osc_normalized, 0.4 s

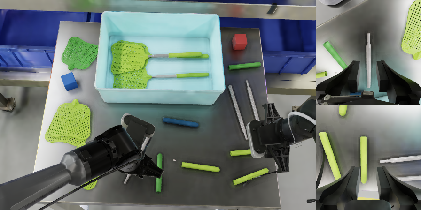R 276 -261 49, 7 22 -97, 99 13 10, 26. L 221 48 42, 13 -7 -99, 41 91 -1, 28. Camera 16 9 842, 41 -2 -91, 2 -100 3

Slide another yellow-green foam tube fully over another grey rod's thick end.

[0.005, -0.001, 0.003, 0.006, -0.011, 0.004, 0.38, -0.005, 0.000, -0.003, 0.002, 0.006, 0.002, 0.37]
